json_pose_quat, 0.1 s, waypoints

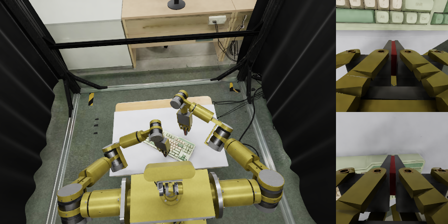R 452 -137 83, -26 -8 -96, -50 -84 20, 0. L 315 15 64, -17 -11 -98, -52 -84 19, 0. Camera -102 0 1312, 51 -2 -86, -7 -100 -2
{"right": {"position": [0.452, -0.137, 0.083], "rotation": [0.073, 0.953, -0.269, -0.115], "gripper": 0.000}, "left": {"position": [0.315, 0.015, 0.064], "rotation": [0.078, 0.956, -0.276, -0.065], "gripper": 0.000}}

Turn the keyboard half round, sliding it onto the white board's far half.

{"right": {"position": [0.462, -0.139, 0.046], "rotation": [0.083, 0.952, -0.273, -0.112]}, "left": {"position": [0.304, 0.000, 0.037], "rotation": [0.078, 0.954, -0.282, -0.065]}}
